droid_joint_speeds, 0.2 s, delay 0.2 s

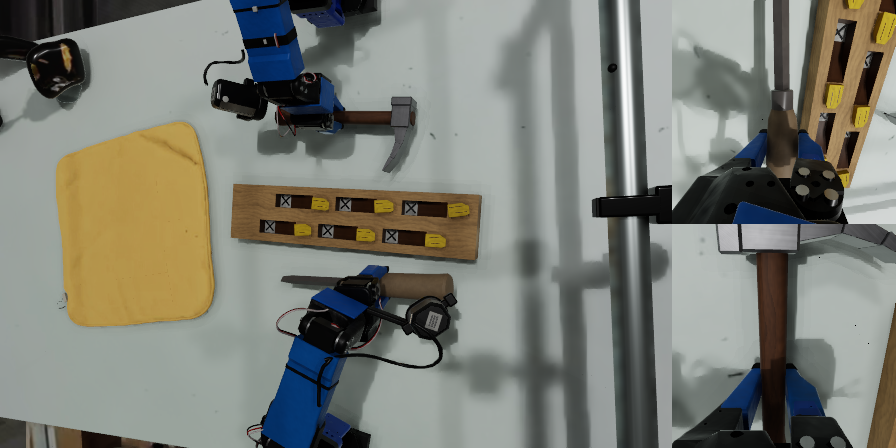R joints 5 -6 44 51 1, 2 -147 44, 0 3 -100, 4 100 3, 17. L joints 12 17 -17 80 25, -82 70 79, -6 -16 -99, 6 -99 16, 29. Camera -273 -21 699, 38 2 -93, -92 -3 -38

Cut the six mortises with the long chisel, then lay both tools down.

[0.00, 0.00, 0.00, 0.00, 0.00, 1.00, -0.04, 0.10, 0.09, 0.00, -0.14, 1.00]
